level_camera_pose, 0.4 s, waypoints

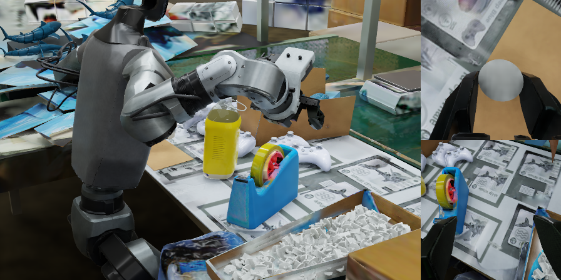R 143 359 921, 42 58 70, 83 6 -56, 71. L -111 597 1433, 39 90 -21, -46 -1 -89, 34. Camera 642, 0 40 92, 100 0 0
R536590480542558570583506444071 L472649608539590479454499411034

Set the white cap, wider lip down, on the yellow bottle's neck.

R538593504533521592587531462059 L488626602565571471440524423000
